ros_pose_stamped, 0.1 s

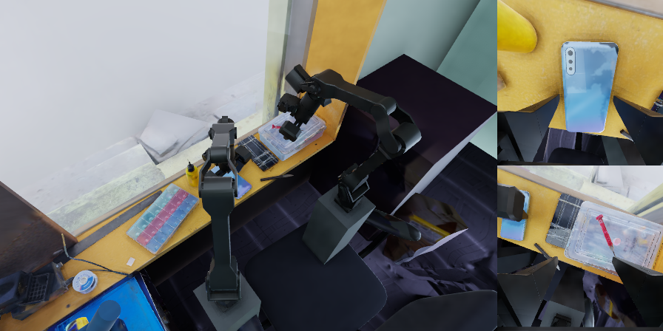R 279 -228 142, 27 10 -96, 36 -93 0, 85. L 313 22 20, 0 -2 -100, 17 -98 2, 86. Camera -184 313 903, 46 -35 -82, -60 -80 0
right_pose: {position: {x: 0.2792, y: -0.2277, z: 0.1419}, orientation: {x: -0.973, y: -0.180, z: -0.144, w: 0.026}}
right_gripper: {position: 0.0855}
left_pose: {position: {x: 0.3131, y: 0.0224, z: 0.0202}, orientation: {x: 0.996, y: 0.087, z: 0.000, w: 0.009}}
left_gripper: {position: 0.0860}

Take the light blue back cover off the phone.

right_pose: {position: {x: 0.2774, y: -0.2265, z: 0.1429}, orientation: {x: -0.976, y: -0.167, z: -0.136, w: 0.029}}
right_gripper: {position: 0.0860}
left_pose: {position: {x: 0.3131, y: 0.0224, z: 0.0201}, orientation: {x: 0.996, y: 0.087, z: 0.001, w: 0.009}}
